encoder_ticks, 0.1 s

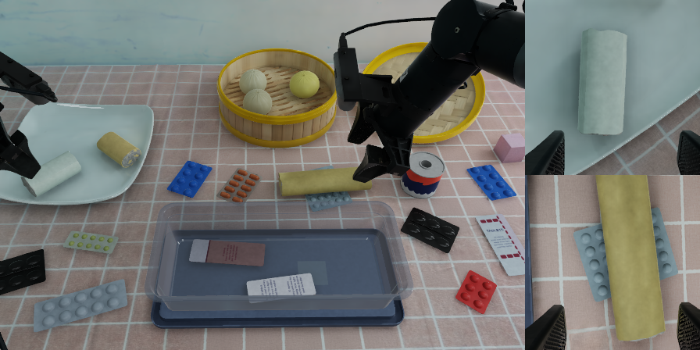R joints 14 123 -105 19 63 -81, 459 -107 98, 16 33 -93, 99 -3 16, 59. L joints 16 116 -97 -19 62 64, 461 368 103, 26 -19 -95, -64 -77 -3, 59. Camera 19 40 526, 69 -2 -73, -2 -100 0
2207,3443,851,2265,2762,1126,59,2228,3372,945,1833,2753,2771,59

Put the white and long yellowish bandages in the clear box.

2215,3526,746,2284,2802,1058,59,2239,3442,857,1809,2792,2821,58
